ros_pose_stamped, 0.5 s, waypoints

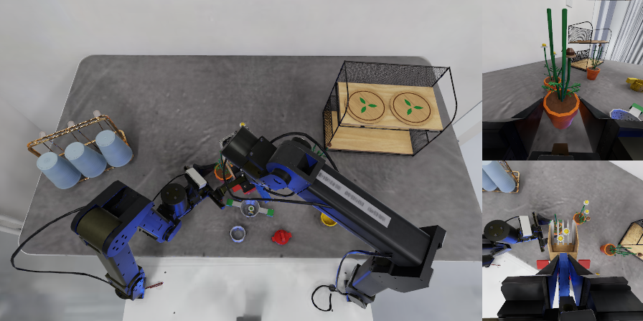R 245 -8 264, 36 20 -91, 51 -86 1, 14. L 318 65 80, 69 -70 -18, -72 -70 1, 60. Camera -7 2 887, 41 1 -91, 1 -100 -1
right_pose: {position: {x: 0.2451, y: -0.0085, z: 0.2638}, orientation: {x: -0.942, y: -0.261, z: -0.203, w: 0.050}}
right_gripper: {position: 0.0141}
left_pose: {position: {x: 0.3175, y: 0.0655, z: 0.0804}, orientation: {x: 0.708, y: -0.296, z: 0.590, w: 0.251}}
left_gripper: {position: 0.0596}

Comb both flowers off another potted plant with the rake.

right_pose: {position: {x: 0.2040, y: 0.0020, z: 0.2136}, orientation: {x: -0.906, y: -0.254, z: -0.324, w: 0.093}}
right_gripper: {position: 0.0000}
left_pose: {position: {x: 0.3522, y: 0.1314, z: 0.0737}, orientation: {x: 0.688, y: -0.344, z: 0.569, w: 0.290}}
left_gripper: {position: 0.0184}
